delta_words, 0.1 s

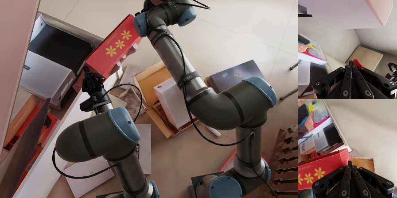R -34 910 731, -40 91 14, 77 24 60, 0. L -263 912 484, -43 -26 86, 77 -61 20, 0. Camera 1579, 0 93 36, 100 0 0

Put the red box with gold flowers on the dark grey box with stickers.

R right 12 down 1 near 6 tipaway 0 open 1 L right 18 down 4 away 2 tipnear 1 cw 1
